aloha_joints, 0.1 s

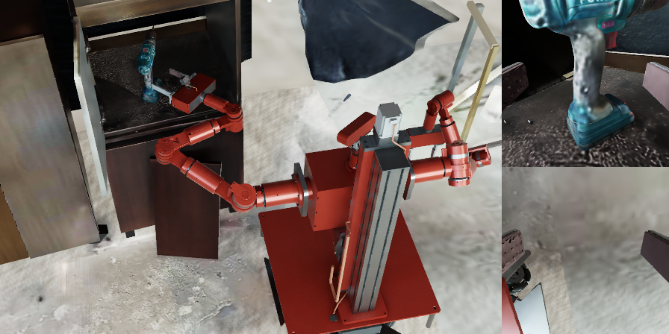R joints 141 -58 -102 -102 51 142 26, 368 -415 -338, 0 -1 -100, -1 -100 1, 94. L joints -27 43 4 -121 -23 120 -82, 536 577 127, 69 72 -3, 72 -69 -7, 94. Torso joints 120. Base. Head 33 13. Camera -1480 658 2032, 63 -12 -77, -19 -98 0
[-0.472, 0.756, 0.065, -2.104, -0.408, 2.098, -1.434, 1.00, 2.458, -1.007, -1.775, -1.772, 0.891, 2.478, 0.455, 1.00, 0.120, 0.000, 0.000, 0.000, 0.575, 0.234]

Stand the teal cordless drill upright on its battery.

[-0.466, 0.765, 0.052, -2.107, -0.407, 2.109, -1.430, 1.00, 2.458, -1.007, -1.775, -1.772, 0.891, 2.478, 0.455, 1.00, 0.120, 0.000, 0.000, 0.000, 0.572, 0.234]
